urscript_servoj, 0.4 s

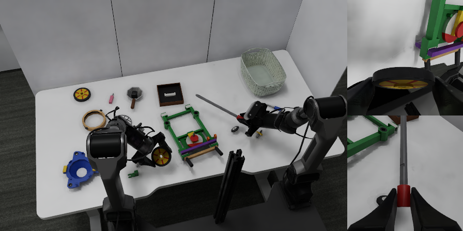R joints -2 93 -20 -55 -39 6, 306 -206 79, 63 49 -60, 71 -67 21, 16. L joints -5 93 -40 -45 58 10, 197 140 91, -20 -59 -79, 28 -80 53, 73. Camera -433 230 1231, 57 -12 -81, -21 -98 0
servoj([-0.0297, 1.6209, -0.3503, -0.9618, -0.6722, 0.0963]) # right
rq_move(213) # right
servoj([-0.0871, 1.6193, -0.7018, -0.7918, 1.0097, 0.1740]) # left
rq_move(68) # left

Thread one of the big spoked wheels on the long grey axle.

servoj([-0.0468, 1.6287, -0.3661, -1.1981, -0.8355, -0.0317]) # right
rq_move(255) # right
servoj([-0.1311, 1.5765, -0.7439, -0.7610, 0.9998, 0.4343]) # left
rq_move(172) # left
